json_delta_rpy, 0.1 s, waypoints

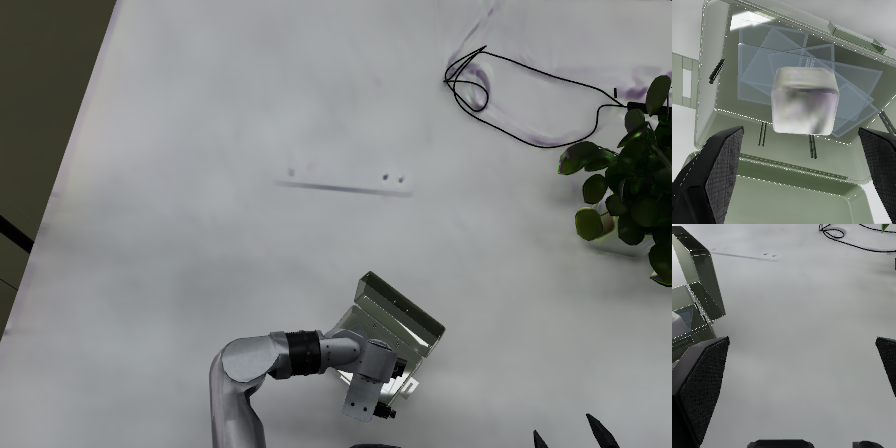R 168 -284 179, 90 36 -26, 36 -93 -6, 82. L 256 -3 77, 19 -5 -98, 25 97 -1, 66. Camera 60 55 1057, 42 3 -91, 9 -100 2

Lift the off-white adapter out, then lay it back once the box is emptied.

{"right": {"position": {"x": 0.0, "y": 0.1, "z": 0.1}}, "left": {"position": {"x": 1.5, "y": 1.8, "z": -13.1}, "rotation": {"roll": -0.5, "pitch": -0.7, "yaw": -1.1}}}
